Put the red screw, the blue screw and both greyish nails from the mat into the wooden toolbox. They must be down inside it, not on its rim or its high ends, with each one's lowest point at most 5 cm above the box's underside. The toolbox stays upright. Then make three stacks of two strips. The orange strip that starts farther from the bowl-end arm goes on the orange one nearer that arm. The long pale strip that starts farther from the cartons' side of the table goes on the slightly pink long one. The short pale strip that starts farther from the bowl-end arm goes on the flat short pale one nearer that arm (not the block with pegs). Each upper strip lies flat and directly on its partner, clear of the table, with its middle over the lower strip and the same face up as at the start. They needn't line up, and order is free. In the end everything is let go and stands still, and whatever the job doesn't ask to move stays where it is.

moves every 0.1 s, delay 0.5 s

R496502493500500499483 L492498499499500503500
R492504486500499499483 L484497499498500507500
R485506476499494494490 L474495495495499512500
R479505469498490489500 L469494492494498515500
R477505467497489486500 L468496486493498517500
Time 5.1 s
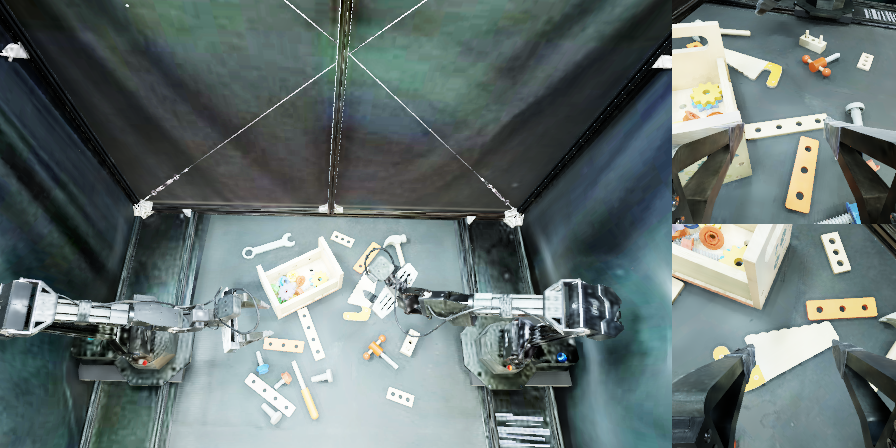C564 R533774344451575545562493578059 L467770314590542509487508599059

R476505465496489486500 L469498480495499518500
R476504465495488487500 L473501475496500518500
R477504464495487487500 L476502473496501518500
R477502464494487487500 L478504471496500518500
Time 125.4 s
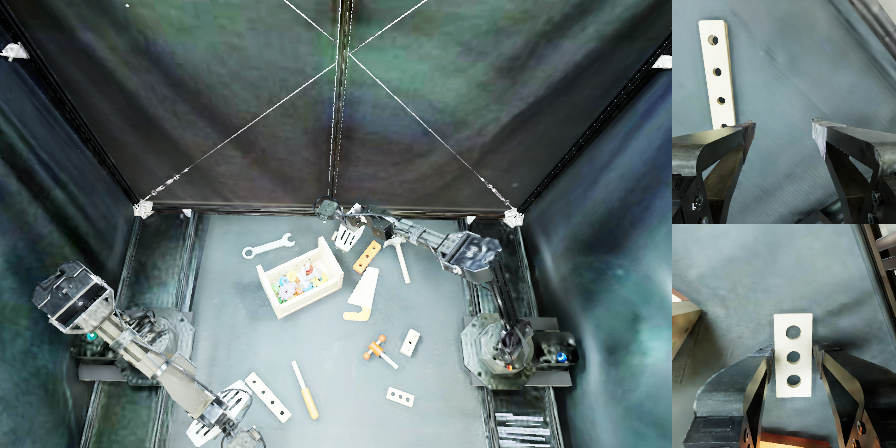C564 R514804389471595510541503591029 L448781260510599489570501571042

R516480465
R513484461
R512490460500498500490
R512492460
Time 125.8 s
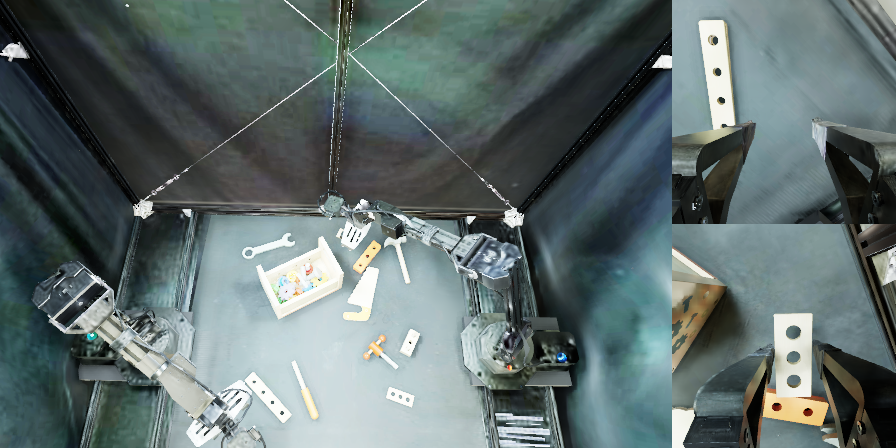C564 R518792385470595511540502592029 L448781260510599489570501571042

R513495460
R512497460
R511499459501498500490
R511500459
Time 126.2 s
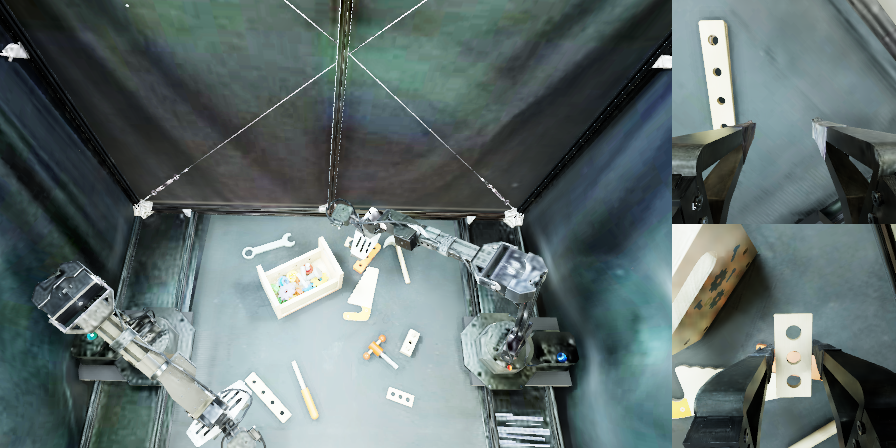C564 R523785374470595511539502592029 L448781260510599489570501571042

R512502459
R512503459
R512504459500498499490
R512504459
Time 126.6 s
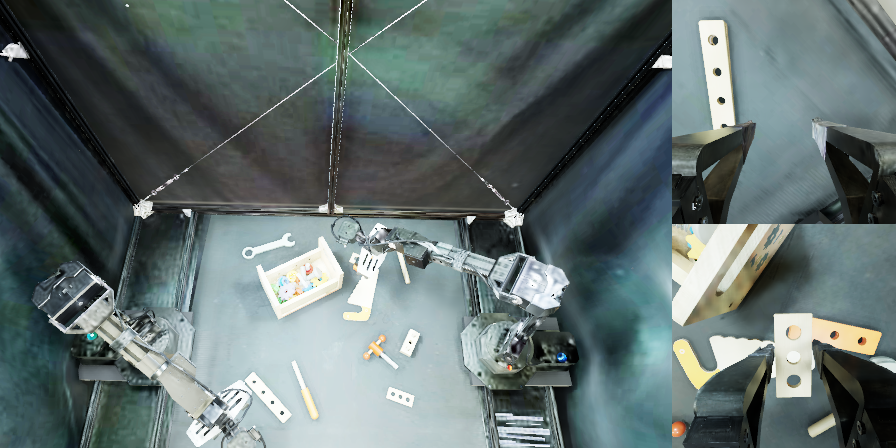C564 R527783360470595510538502592029 L448781260510599489570501571042

R512505460
R512506460
R513507460500498499490
R513507460
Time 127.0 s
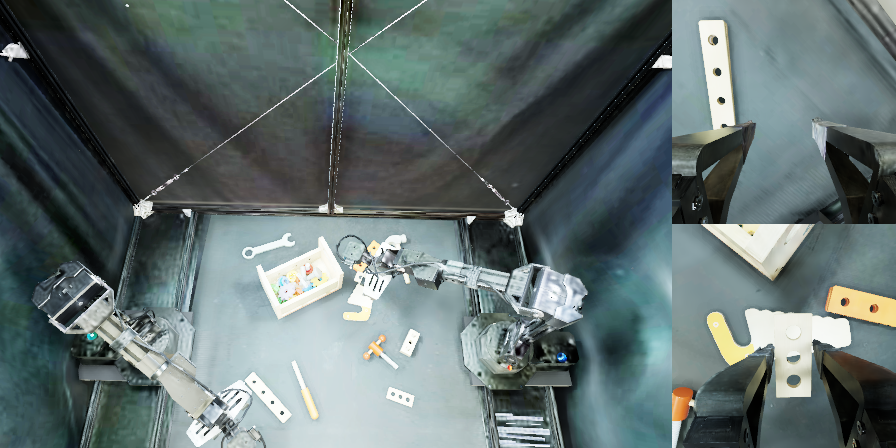C564 R530783346469594510537502593029 L448781260510599489570501571042

R513507460
R513507461501498499490
R514507461
R514508461501497499490
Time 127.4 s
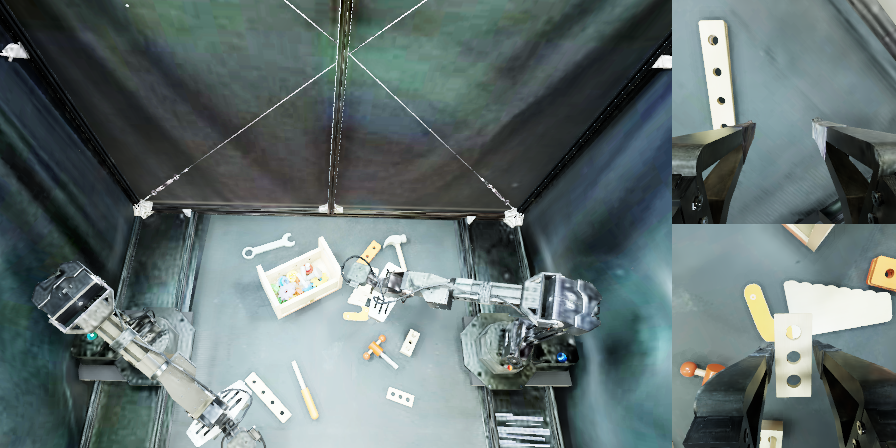C564 R532783332469594509536503593029 L448781260510599489570501571042

R515508462500497498490
R515507462500497498490
R516508463
R517509463
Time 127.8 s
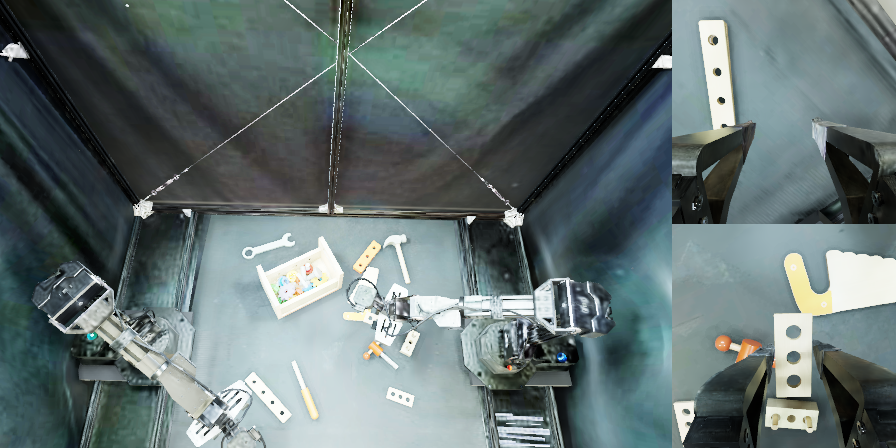C564 R536784318468594509535503593029 L448781260510599489570501571042

R518509463502498498490
R518509464502497498490
R517511464502497498490
R517513465502498498490
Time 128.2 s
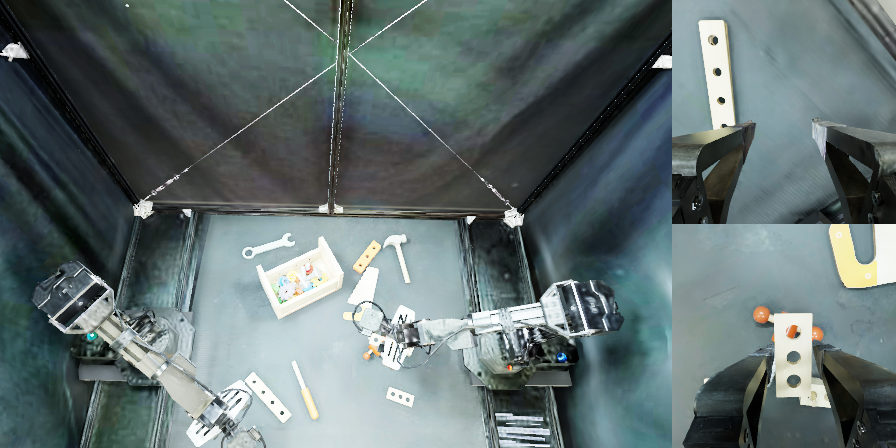C564 R539785304467594507534504594029 L448781260510599489570501571042

R518517468502498498490
R518520471502498498490
R514517482502498498490
R510520490502498498490
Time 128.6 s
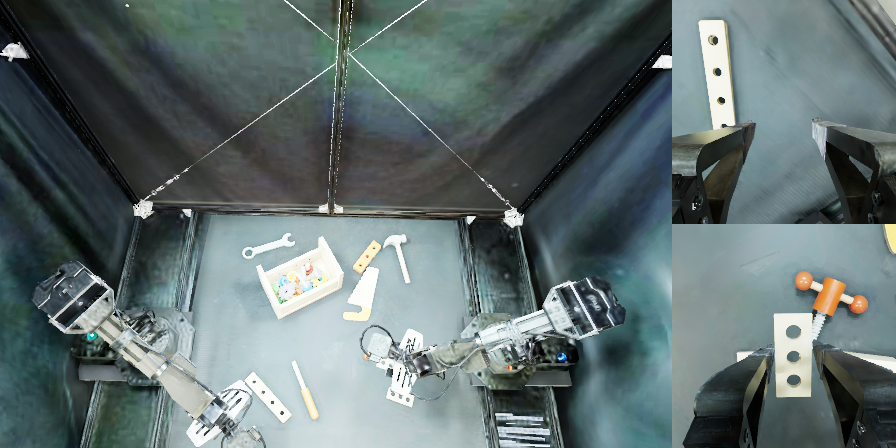C564 R544786290467594506532505594029 L448781260510599489570501571042

R508523495502499498490
R508524497502499498490
R508521497502499498490
R507517499
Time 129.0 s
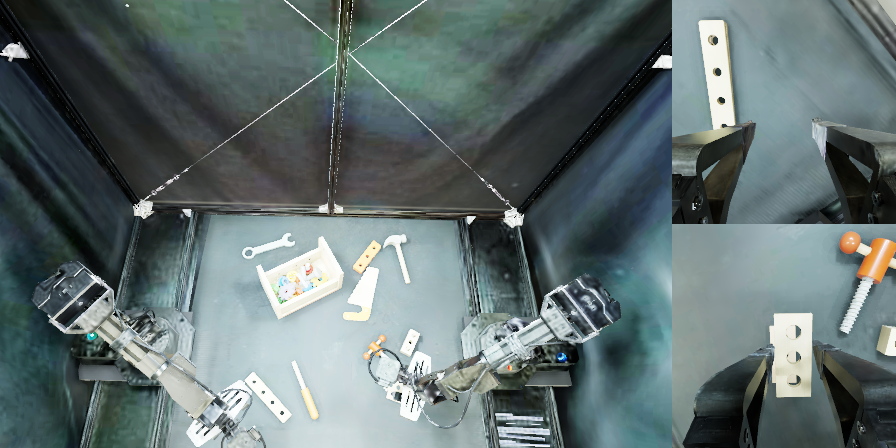C564 R548789278467594506532506595029 L448781260510599489570501571042

R507515501502499498490
R506515503502499498490
R506515503502499498490
R506516504502499498490
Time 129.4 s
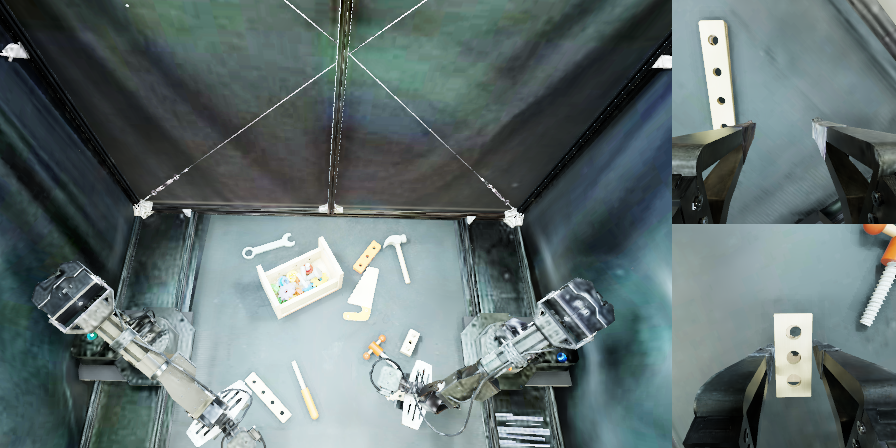C564 R549795274467594505531506595029 L448781260510599489570501571042

R506516504502499498490
R506512504502499498490
R506509504502499498490
R507508504502499498490
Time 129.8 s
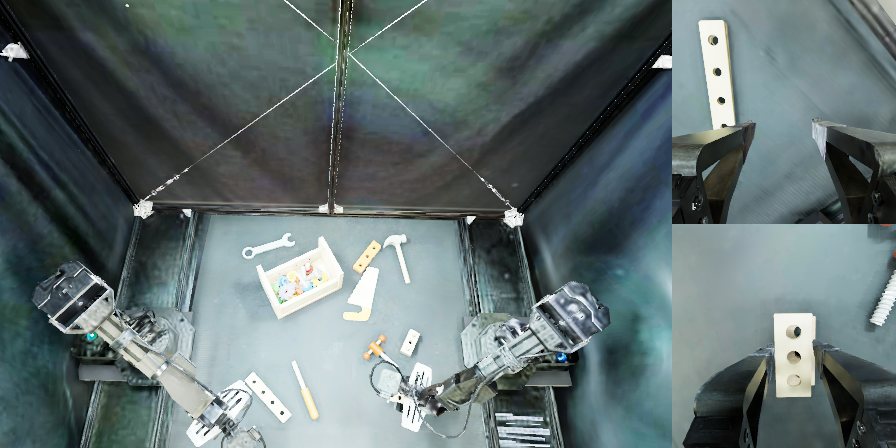C564 R550798273467594505531506595029 L448781260510599489570501571042

R507507504502500498490
R507507504502500498490
R507507504502499498490
R507507504502499498490
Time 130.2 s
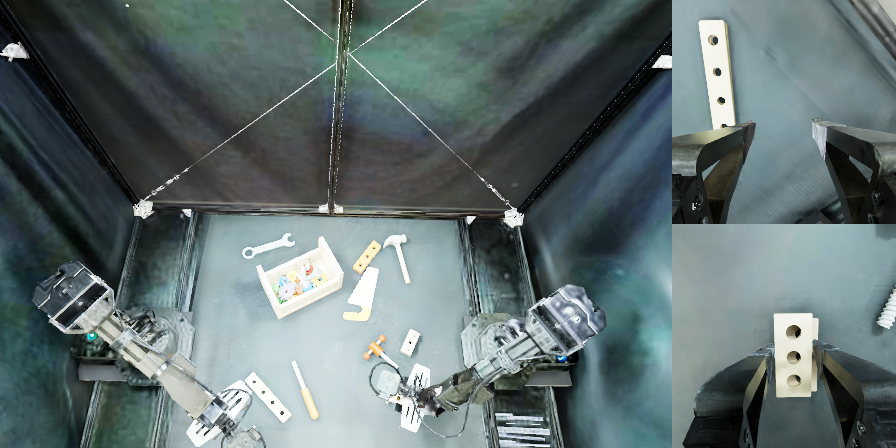C564 R549800273467594505531506595029 L448781260510599489570501571042

R506507504502499498490
R506507504502499498490
R507507504502499498490
R507506504502499498490
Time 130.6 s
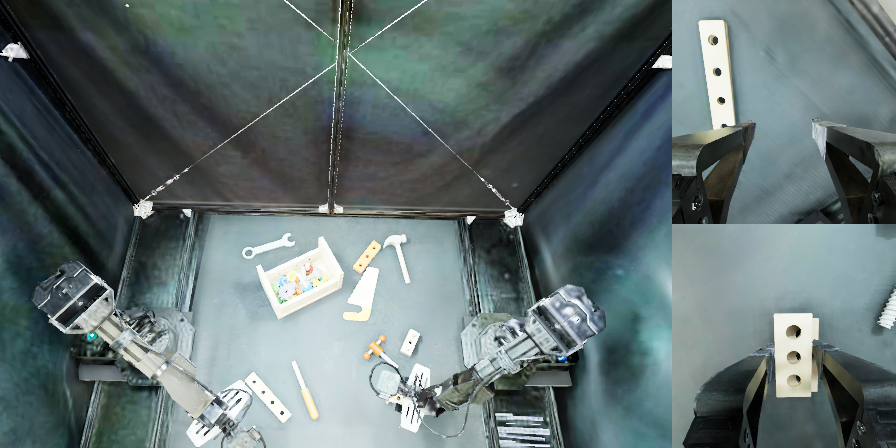C564 R549801273467594505531506595029 L448781260510599489570501571042

R506506504502499498490
R506506504502499498490
R506506504502500498490
R506506504502500498490
R506506504502499498490
R506506504502499498490
R506506504502499498490
R506506504
R506506504
R506506504502499498490
R506506504502499498490
R506506504502499498490
R506506504502499498490
R506506504
R506506504502499498490
R509510505502499498490
R511513506502499498490
R512514506502499498490
R511514506502499498490
R510511506502500497514
R508509504502500497514
R507507504502499498512
R507507504
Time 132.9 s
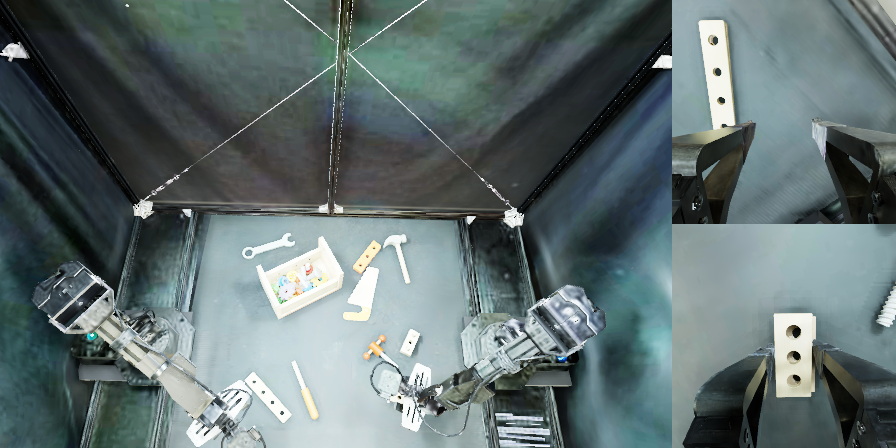C564 R550802274467594505531506595029 L448781260510599489570501571042

R507506504
R507507505502500498500
R507506504
R508500505502499498500
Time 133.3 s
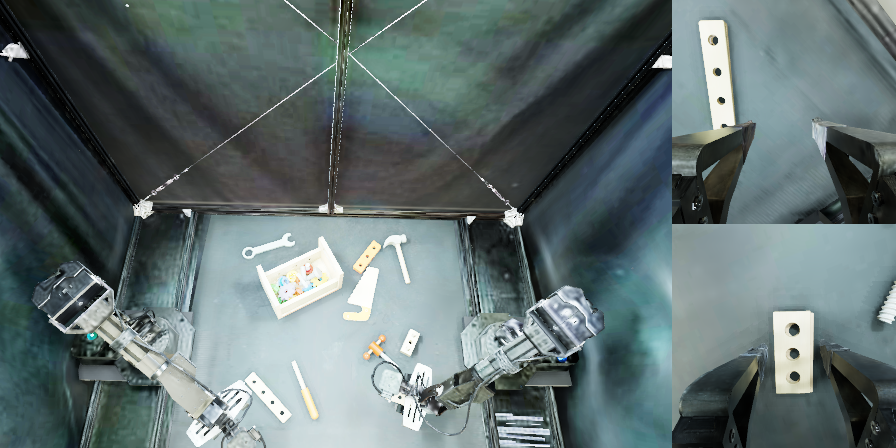C564 R551803274467594505531505595040 L448781260510599489570501571042

R509494505502499498500
R511484506
R511478505
R511476505
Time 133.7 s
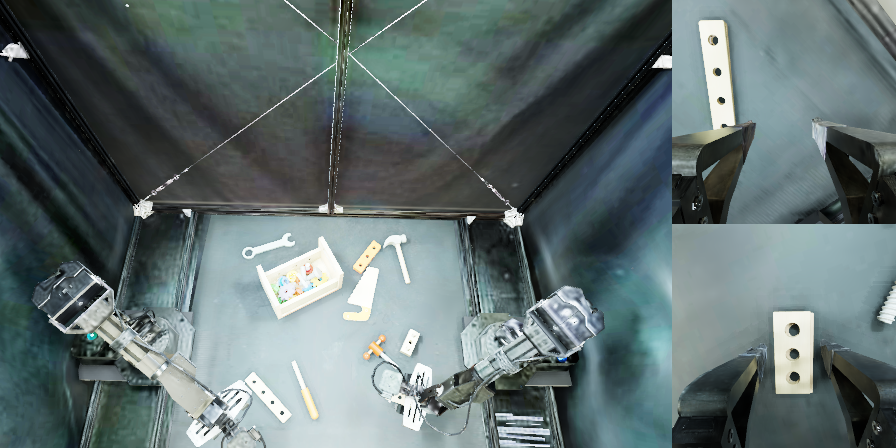C564 R551804274467594505531505595041 L448781260510599489570501571042

R510475504
R508473503
R508473503
R506483502
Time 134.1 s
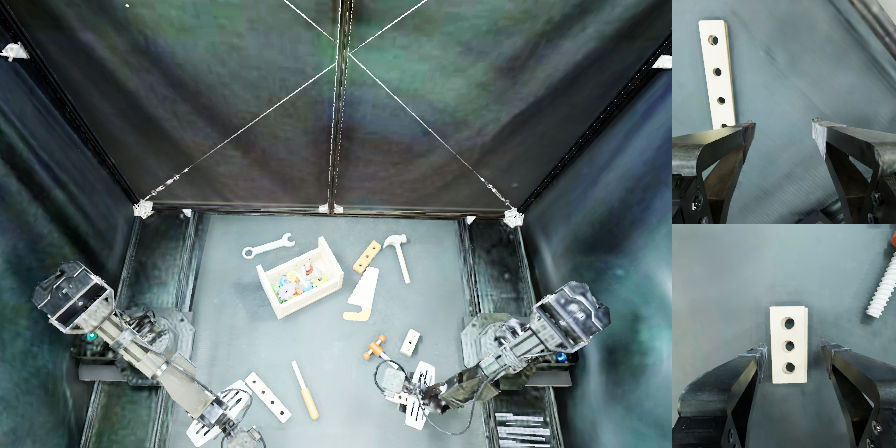C564 R553799275467594506531505595041 L448781260510599489570501571042

R503494502
hold
R501502501
hold
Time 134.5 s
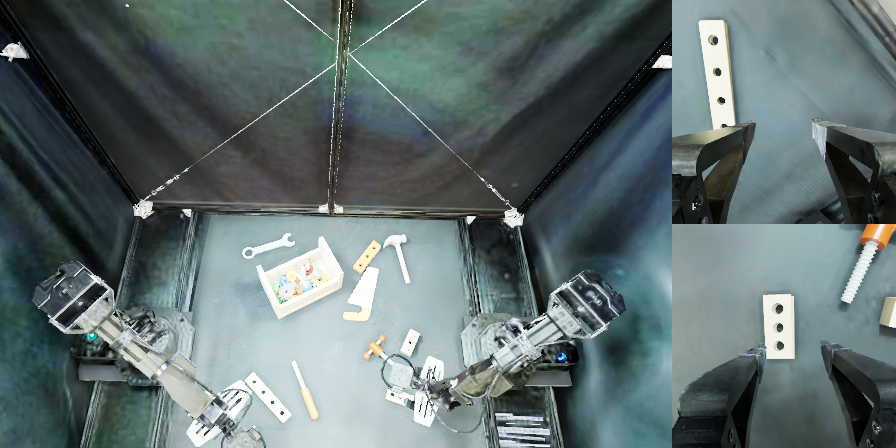C564 R556789276468594506531504595041 L448781260510599489570501571042

R501502501
R500502501
R500502501
R500502500
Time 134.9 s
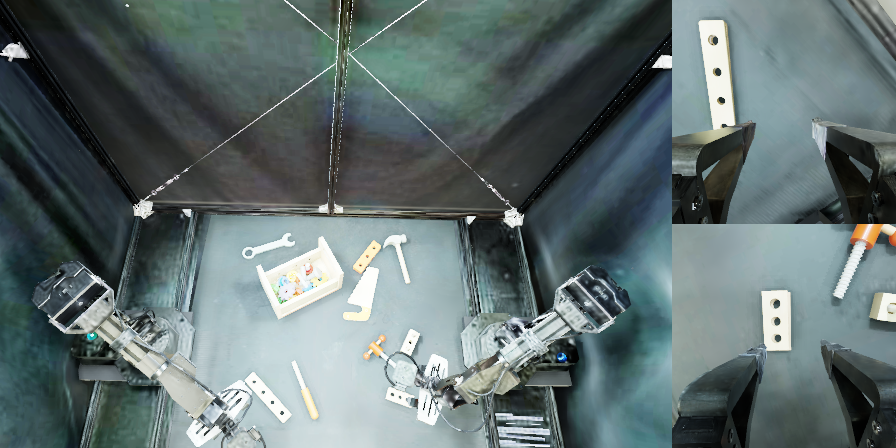C564 R557786277468594506531504595041 L448781260510599489570501571042

R501503501
R501503501
R501503501
R501503501
R501503501
R501503501
R501503501
R501503501
R501503501
R501503501
R500502500
R500502500
R501503501
R501502501
R501502501
R501502501
R500502501
R500502501
R500502501
R500502500
R500502500
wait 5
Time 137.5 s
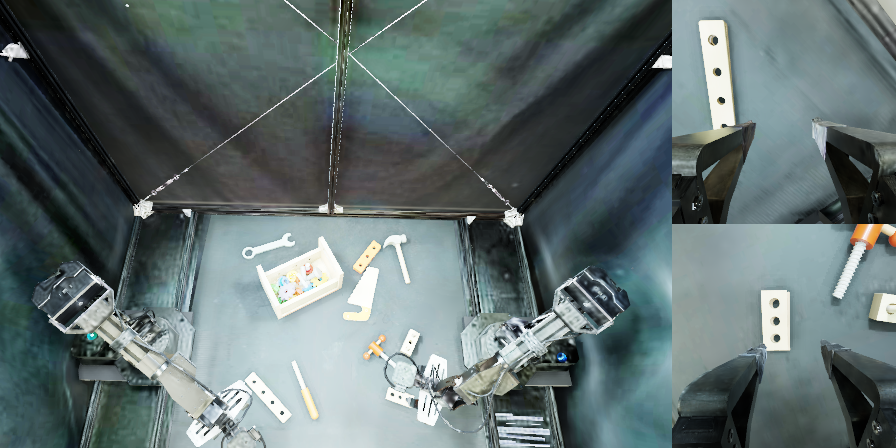C564 R557786277468595507530503595041 L448781260510599489570501571042

done
